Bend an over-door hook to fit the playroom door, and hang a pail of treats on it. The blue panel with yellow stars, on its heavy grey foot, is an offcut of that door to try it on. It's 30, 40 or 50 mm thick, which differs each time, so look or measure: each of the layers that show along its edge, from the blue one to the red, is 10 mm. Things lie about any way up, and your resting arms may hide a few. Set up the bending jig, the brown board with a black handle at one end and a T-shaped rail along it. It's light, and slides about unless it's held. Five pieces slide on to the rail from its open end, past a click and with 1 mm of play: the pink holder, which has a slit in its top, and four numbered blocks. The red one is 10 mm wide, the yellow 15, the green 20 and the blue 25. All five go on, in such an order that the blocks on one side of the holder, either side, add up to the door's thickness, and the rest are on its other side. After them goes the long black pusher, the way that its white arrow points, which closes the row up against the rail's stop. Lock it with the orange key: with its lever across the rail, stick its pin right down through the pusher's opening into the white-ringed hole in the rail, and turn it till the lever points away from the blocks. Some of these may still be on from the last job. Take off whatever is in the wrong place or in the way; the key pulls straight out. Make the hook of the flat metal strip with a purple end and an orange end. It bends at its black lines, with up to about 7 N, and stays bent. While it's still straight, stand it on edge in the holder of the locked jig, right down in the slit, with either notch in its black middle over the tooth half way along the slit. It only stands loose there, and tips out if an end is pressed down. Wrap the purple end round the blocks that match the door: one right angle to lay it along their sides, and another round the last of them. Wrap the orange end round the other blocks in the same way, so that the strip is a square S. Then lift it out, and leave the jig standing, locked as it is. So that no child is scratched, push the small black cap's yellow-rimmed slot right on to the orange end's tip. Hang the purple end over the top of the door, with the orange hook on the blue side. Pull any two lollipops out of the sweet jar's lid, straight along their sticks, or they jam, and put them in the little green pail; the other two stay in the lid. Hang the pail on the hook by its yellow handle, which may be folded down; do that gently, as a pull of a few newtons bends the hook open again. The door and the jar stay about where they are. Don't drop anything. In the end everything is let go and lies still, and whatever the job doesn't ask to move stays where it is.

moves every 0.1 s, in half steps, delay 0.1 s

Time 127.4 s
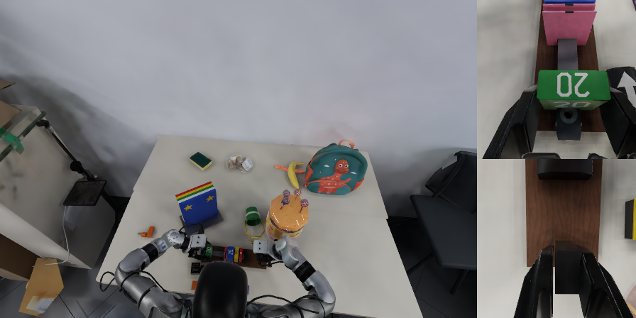C550 R529749334459591504511501599014e565701291 L478749339578562493490500400045e420696308

L536502497
L530502496500498502500
L524502496
L520504496
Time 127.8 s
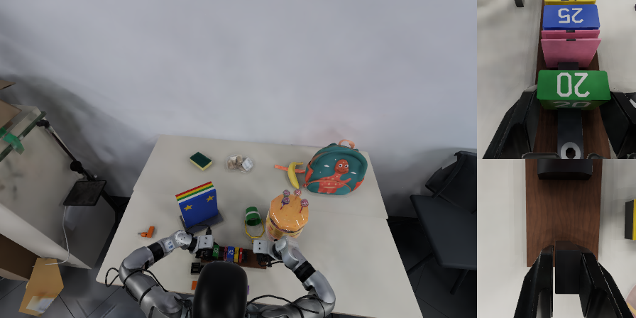C550 R529749334459591504511501599014e565701291 L484749338578563493491501400045e422697311

L520504496
L524504496
L524504496
L512502497
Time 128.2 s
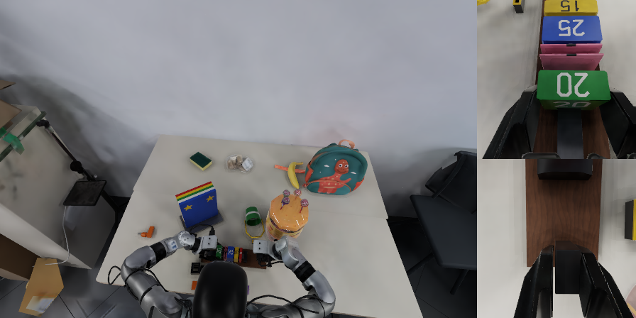C550 R529749334459591504511501599014e565701291 L487749338578563493491501400045e423698311

L506500498
hold
hold
hold
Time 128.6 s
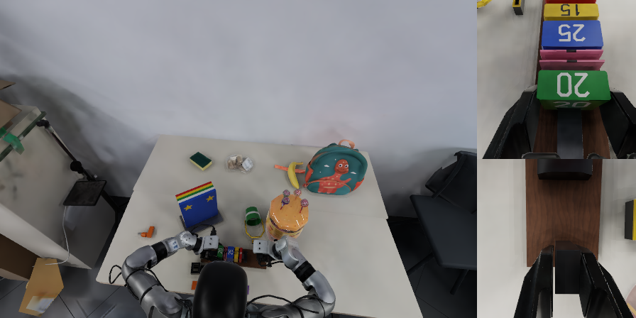C550 R529749334459591504511501599014e565701291 L488749338577563494491501400045e424698312

hold
L502502498498500502517
L502502498498500502517
L502498500500500500511
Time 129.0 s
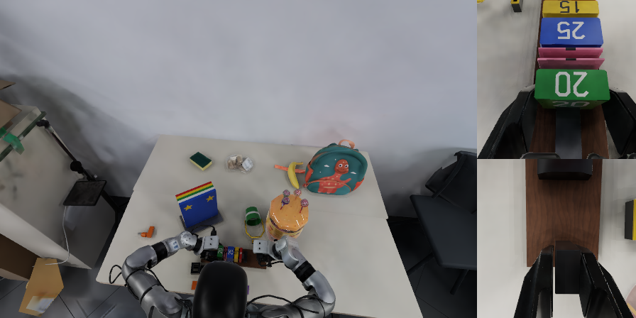C550 R529749334459591504511501599014e565701291 L488750337577564493491500400054e424698312

L502494504
L502494504
L502496504
L502496504
